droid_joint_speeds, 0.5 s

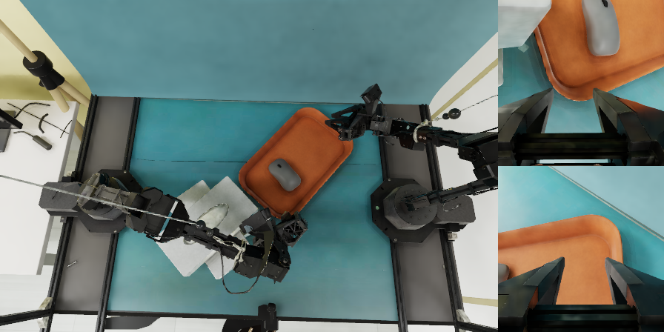R joints -69 -4 60 -68 -40 59, 275 -235 95, 40 77 -51, 74 -59 -32, 41. L joints -20 47 -36 -137 -93 27, -52 -65 105, 70 -6 -71, 44 -75 49, 40. Camera -214 18 1021, 33 1 -95, 3 -100 0

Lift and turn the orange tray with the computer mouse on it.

[-0.09, 0.19, -0.13, -0.16, -0.04, 0.14, 0.38, 0.08, 0.01, 0.05, -0.22, 0.00, -0.18, 0.39]
